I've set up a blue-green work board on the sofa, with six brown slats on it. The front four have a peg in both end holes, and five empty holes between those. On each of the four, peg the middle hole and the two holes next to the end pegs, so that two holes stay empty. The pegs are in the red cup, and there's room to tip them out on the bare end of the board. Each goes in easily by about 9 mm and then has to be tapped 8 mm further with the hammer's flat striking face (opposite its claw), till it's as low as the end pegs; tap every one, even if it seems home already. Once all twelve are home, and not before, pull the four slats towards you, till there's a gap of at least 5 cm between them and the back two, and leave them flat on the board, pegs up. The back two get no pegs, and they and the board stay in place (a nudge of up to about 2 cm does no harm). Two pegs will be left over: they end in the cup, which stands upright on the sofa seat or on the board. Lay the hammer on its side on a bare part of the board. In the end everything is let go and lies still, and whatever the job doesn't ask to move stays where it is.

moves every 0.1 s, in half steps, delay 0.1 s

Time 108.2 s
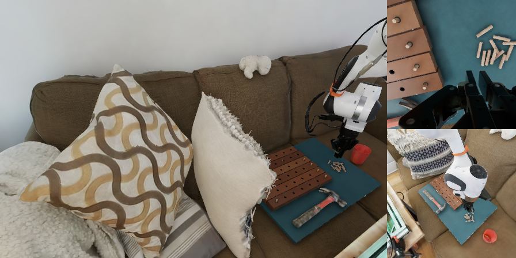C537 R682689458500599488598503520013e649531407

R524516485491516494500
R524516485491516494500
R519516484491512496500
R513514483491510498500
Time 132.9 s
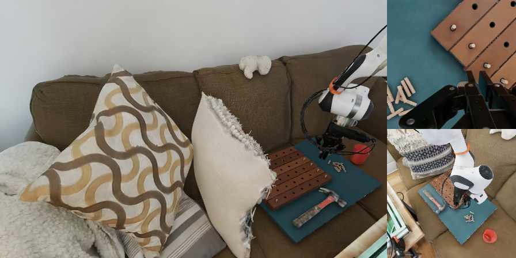C537 R668693460485597480403490523013e664532410

R569484501517472493500
R574484503517470493500
R572486503517470493500
R572486503517472493500
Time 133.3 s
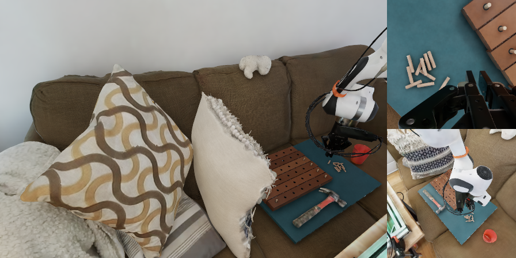C537 R678693465494599489400495508013e666532410

R551486492511480496500
R545488490508482499500
R539490491508484499500
R539490491508484499500
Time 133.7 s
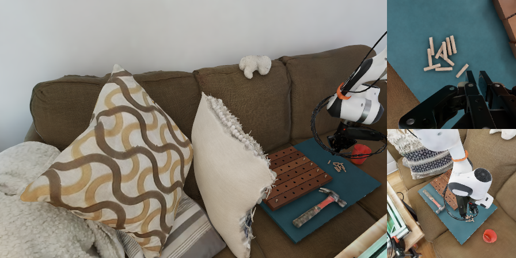C537 R684692467497600494400497501013e668532410

R535492489506486499500
R530492486504488499500
R526494487504488499500
R524494485504490499500
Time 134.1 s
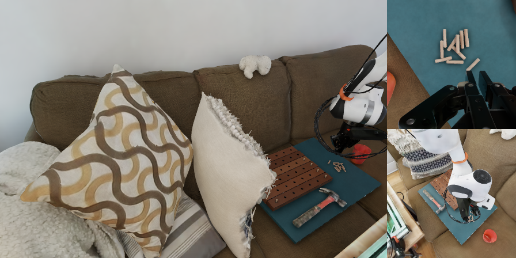C537 R688692469500600498400500496013e669532410

R526496485504490499500
R526496485504490501500
R521498482502492502500
R515498481500494502500
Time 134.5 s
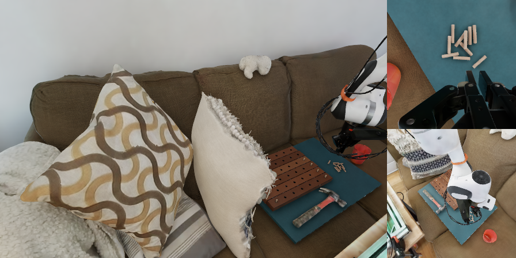C537 R690692470502600500400502493013e670532410

R507498480499494504500
R505498481499496504500
R503498481
R503498481
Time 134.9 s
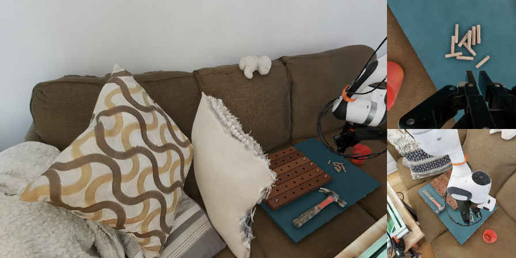C537 R691692469501600500400501492013e671532410

R503498483
R504496487
R501492492
R497490496
